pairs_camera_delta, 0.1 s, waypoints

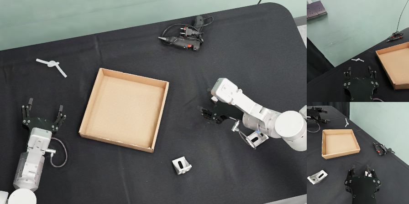R 143 -3 963, -61 -26 75, 51 -85 12, 46. L -281 15 965, 7 -87 49, 93 24 27, 70. Camera 976, 0 -38 -92

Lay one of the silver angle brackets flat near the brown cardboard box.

R: position x=-9 y=+16 z=-11 rotation rx=-4.5 ry=+4.0 rz=-7.1 grip=-8
